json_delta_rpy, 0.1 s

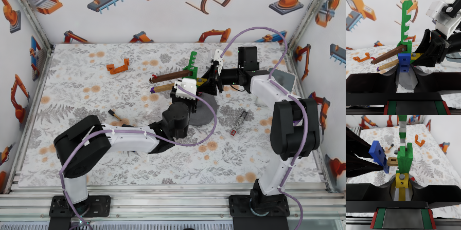R 405 -110 164, 18 94 -29, 98 -19 0, 34. L 354 -60 204, 98 -19 0, -19 -98 2, 30. Camera -177 -3 948, 50 -1 -87, 0 -100 1

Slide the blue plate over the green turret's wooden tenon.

{"right": {"grip": 0.00}, "left": {"grip": 0.00}}
